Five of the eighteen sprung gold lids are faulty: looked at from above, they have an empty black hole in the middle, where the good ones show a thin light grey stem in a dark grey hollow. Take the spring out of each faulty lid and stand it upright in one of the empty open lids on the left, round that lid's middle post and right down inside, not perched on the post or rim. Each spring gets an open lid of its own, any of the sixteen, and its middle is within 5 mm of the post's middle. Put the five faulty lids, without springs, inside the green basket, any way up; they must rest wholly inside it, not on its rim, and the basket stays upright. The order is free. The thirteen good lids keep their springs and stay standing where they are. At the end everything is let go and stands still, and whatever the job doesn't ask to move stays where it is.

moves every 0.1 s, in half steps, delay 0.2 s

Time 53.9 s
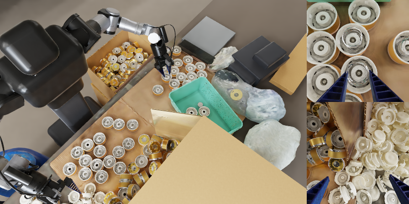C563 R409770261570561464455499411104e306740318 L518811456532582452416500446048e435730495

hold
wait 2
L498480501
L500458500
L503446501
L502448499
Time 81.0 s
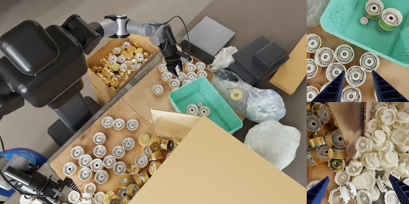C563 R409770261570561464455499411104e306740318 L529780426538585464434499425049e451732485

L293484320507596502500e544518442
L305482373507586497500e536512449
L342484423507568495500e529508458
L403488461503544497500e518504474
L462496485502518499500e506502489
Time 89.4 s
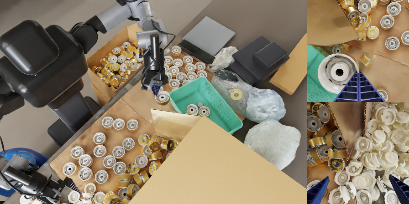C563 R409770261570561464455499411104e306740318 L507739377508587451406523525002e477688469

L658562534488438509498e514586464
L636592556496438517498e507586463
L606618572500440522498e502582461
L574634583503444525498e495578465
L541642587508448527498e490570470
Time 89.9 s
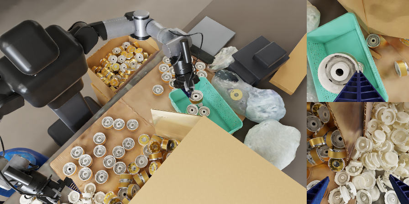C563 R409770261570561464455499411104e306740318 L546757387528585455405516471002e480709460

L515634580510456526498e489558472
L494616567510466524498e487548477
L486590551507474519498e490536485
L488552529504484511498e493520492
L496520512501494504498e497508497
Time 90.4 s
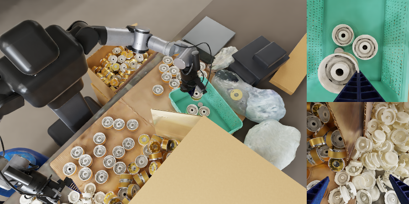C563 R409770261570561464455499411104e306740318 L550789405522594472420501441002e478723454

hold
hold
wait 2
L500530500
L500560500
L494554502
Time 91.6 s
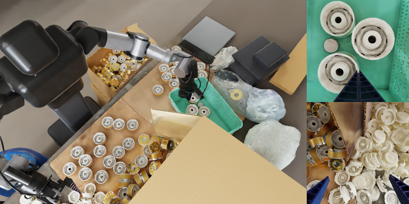C563 R409770261570561464455499411104e306740318 L549809407521594474421500439002e476730449

L499508498500500500516
L499502498500500500516
L502498499500500500512
hold
hold
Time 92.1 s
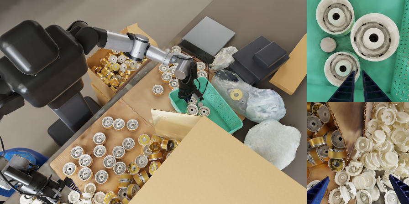C563 R409770261570561464455499411104e306740318 L549810407521594473421500438016e476731447

hold
hold
L500478500
L500456500
L502434499499500498534
L501428497500500500534
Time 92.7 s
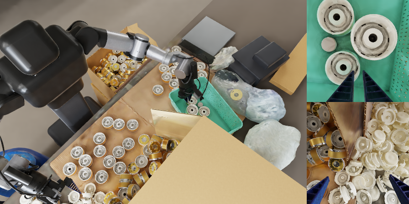C563 R409770261570561464455499411104e306740318 L549806407521594474421500438017e476730450

L466432485497506499521
L433438471497508497500
L414446472497510497500
L415442469497512497500
L415442471497512497500
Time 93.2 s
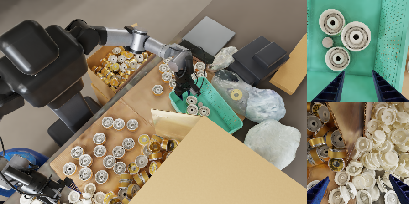C563 R409770261570561464455499411104e306740318 L538789403521593471419500441050e474728459

L417442469497510497500
L418444472499510496500
L417444470497510497500
L415444471497510497500
L415442471497510497500e506466519
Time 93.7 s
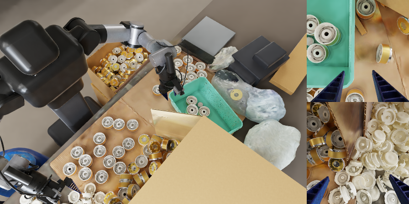C563 R409770261570561464455499411104e306740318 L516775395520592467415500448050e471726468

L417442470497510497500e514454518
L418446472499510496500
L415444469497512497500
L415442469497512497500e522450496
L417442470497510497500e527434492
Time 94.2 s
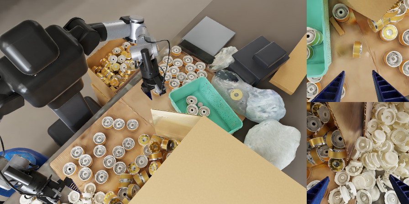C563 R409770261570561464455499411104e306740318 L495760388518591463411500454050e473719470

L418444472499510496500
L415444471497510497500
L417442470497512497500e529436460
L451466481497508497500e518448480
L491490495
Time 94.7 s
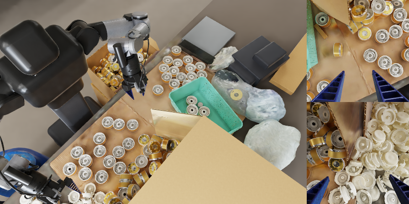C563 R409770261570561464455499411104e306740318 L472746380516590460408499462050e479709464

hold
hold
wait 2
L497502493499502503500e502504493
L492512469495504509500e504518483
L481524436489508515500e506538467
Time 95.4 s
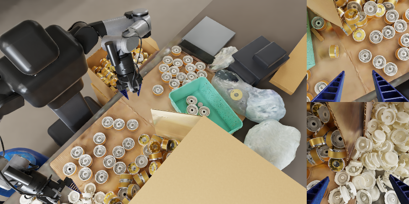C563 R409770261570561464455499411104e306740318 L471745379516589458407500463050e481706461

L470538409485514521500e505554453
L459552385482518524500e502568439
L448566368481520523500e494576425
L429582358480526521500e485582413
L405596359483530517500e473582405
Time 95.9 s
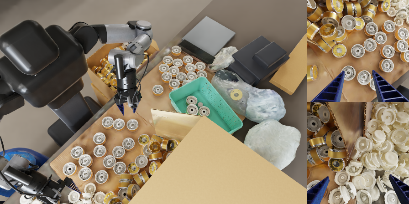C563 R409770261570561464455499411104e306740318 L463755353495583444405479478050e480719449

L382606364485532510500e462578399
L357610374484538502500e450570395
L338610390483542494500e441560399
L325604410482544488500e433550402
L317594435483548483500e428540410
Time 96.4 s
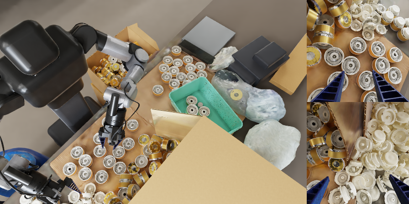C563 R409770261570561464455499411104e306740318 L431781318471571436404474514050e470737424

L323580456482548481500e428530421
L341564473479544480500e434520436
L367548486482536481500e443512449
L401534494486528486500e457508463
L442518499493518492500e474504478
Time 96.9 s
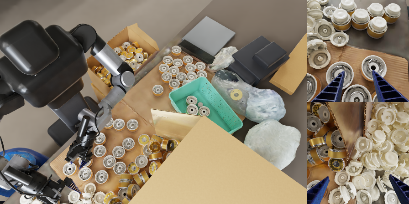C563 R409770261570561464455499411104e306740318 L388798306457565437416496554050e454745406

L481510501499506496500e490500491
L497502499
hold
hold
hold
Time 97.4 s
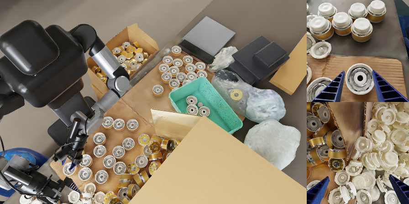C563 R409770261570561464455499411104e306740318 L381801306455565439420501560050e449746402

L494522500
L492542501
L495552504
L501546502
L501532502
L499520503e503494492
L499508503500500500460e505492491
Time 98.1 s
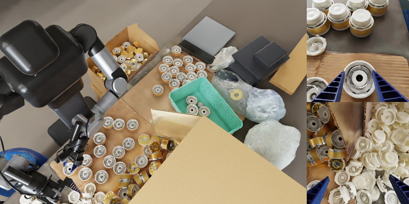C563 R409770261570561464455499411104e306740318 L380810306455564438420501560050e447748402

L503502501499502498460
L503502501500500500463
L500502500500500500463
L501502502500500500463
L501496502
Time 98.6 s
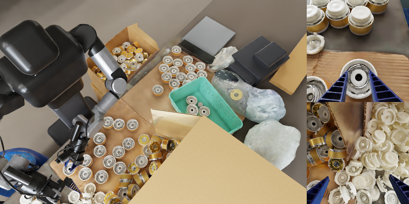C563 R409770261570561464455499411104e306740318 L380811306455564438420501560037e447747401

L501490502
L500474500
L501462497
L501448497
L501438497
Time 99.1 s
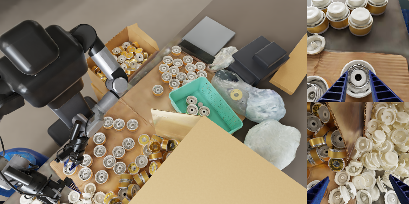C563 R409770261570561464455499411104e306740318 L379807306454564439420501560037e449746401

L499438498e524472484
L497444499e524470484
L501472502
L498490501
hold
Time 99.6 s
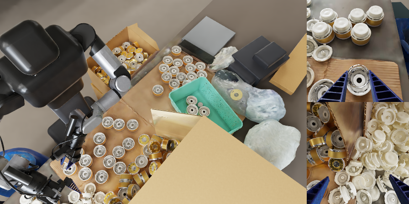C563 R409770261570561464455499411104e306740318 L379794306454564438420501560037e453741399

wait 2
L504498500501498502490e501502504
L517492500502490506490e505510517
L537484500503478512490e506524536
L561478502501468519490e506536560
L589478508503460523490e506542579
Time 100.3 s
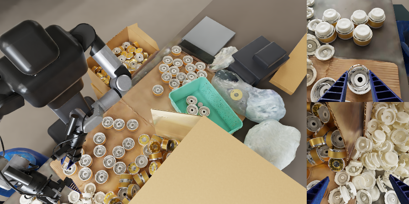C563 R409770261570561464455499411104e306740318 L383793306457563436416497554037e453744404

L621482517504450522490e502546596
L650488531504440520490e494544610
L677498555505434517490e489540625
L697508585507430512490e480530635
L710512617509426507490e472518640
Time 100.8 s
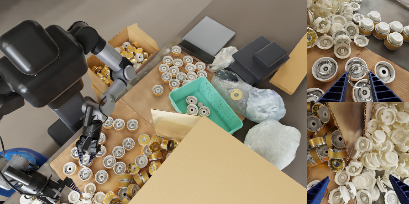C563 R409770261570561464455499411104e306740318 L418789313481559422402480508037e453753428

L709514647511424500490e465504641
L694508670511428496490e461490636
L673498687513434490490e458478628
L651486692514438486490e458468616
L623474681513446484490e460462600
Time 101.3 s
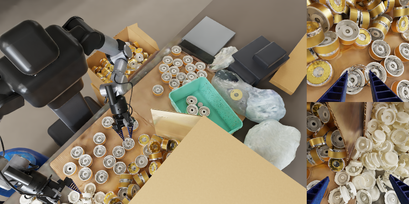C563 R409770261570561464455499411104e306740318 L470792352532566433419483444037e445754461

L593468659512456482490e466460582
L569464632509466484490e472462565
L544470594506476489490e480470547
L525480557506486493490e491482525
L508490520503496497490e497492510
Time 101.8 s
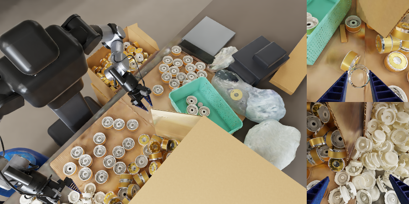C563 R409770261570561464455499411104e306740318 L494784389563565457444499417037e438746481

L502496506
hold
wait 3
L512506515498492501490e493502503
L544522556497474503490e473502508
L578544620498452505490e448502516
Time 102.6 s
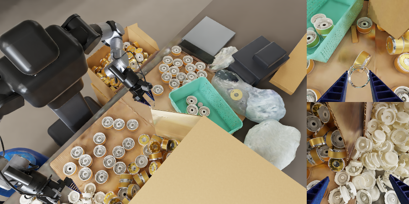C563 R409770261570561464455499411104e306740318 L495783393565564459447500415037e434744484

L593560687500434504490e428496524
L586564745501422504490e416490527
L561558779505420502490e415484523
L528542783506426500490e420480521
L501526741507440497490e433480516
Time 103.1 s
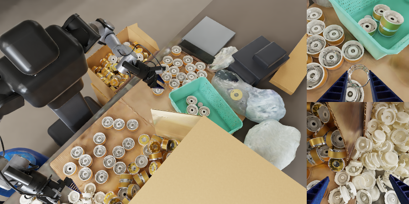C563 R409770261570561464455499411104e306740318 L515796442575566500502498400037e420742488

L489512657506462498490e458486508
L493504563502486499490e484494502
L499502513
hold
hold
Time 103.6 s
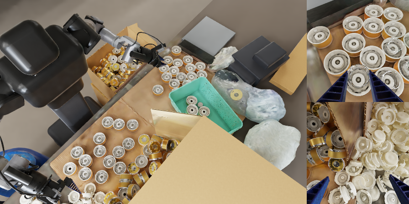C563 R409770261570561464455499411104e306740318 L515799476573564524531501405037e409740490

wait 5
L500526500
L498552501
L496552501
L498536501
L500522500
